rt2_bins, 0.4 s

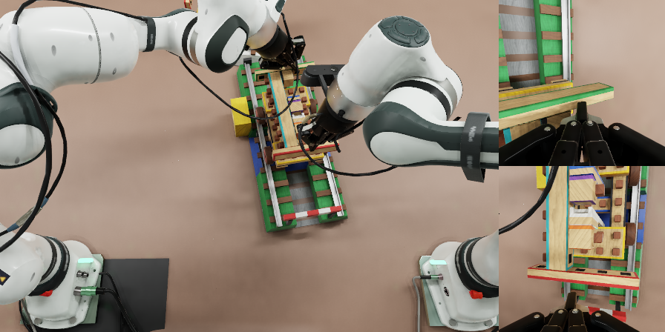R 241 -116 279, -7 23 -97, 19 -95 -24, 0. L 486 -88 235, 10 -52 -85, 16 -83 53, 0. Camera -93 19 1035, 35 1 -94, 0 -100 -1

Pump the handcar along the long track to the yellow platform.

0 132 129 135 127 127 128 255 124 126 115 128 127 128 254
